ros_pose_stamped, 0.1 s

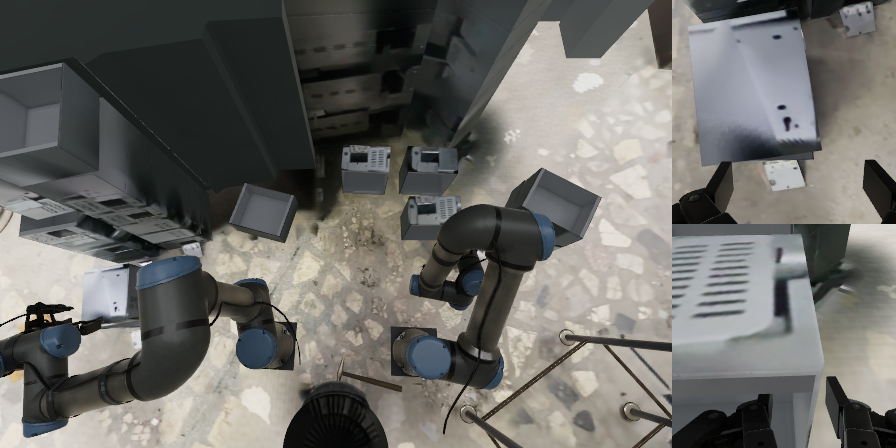R 476 -424 159, 85 -1 -52, 0 -100 0, 38. L 60 794 365, 32 10 -94, 8 -99 -8, 87. Camera 76 -26 1376, 30 5 -95, 4 -100 -4
right_pose: {position: {x: 0.4760, y: -0.4238, z: 0.1595}, orientation: {x: 0.871, y: -0.001, z: 0.490, w: 0.003}}
right_gripper: {position: 0.0383}
left_pose: {position: {x: 0.0595, y: 0.7941, z: 0.3649}, orientation: {x: -0.985, y: -0.034, z: -0.165, w: 0.047}}
left_gripper: {position: 0.0874}

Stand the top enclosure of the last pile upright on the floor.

right_pose: {position: {x: 0.4363, y: -0.4244, z: 0.1831}, orientation: {x: 0.872, y: -0.001, z: 0.490, w: 0.003}}
right_gripper: {position: 0.0379}
left_pose: {position: {x: 0.0597, y: 0.7941, z: 0.3648}, orientation: {x: -0.985, y: -0.034, z: -0.165, w: 0.047}}
left_gripper: {position: 0.0875}
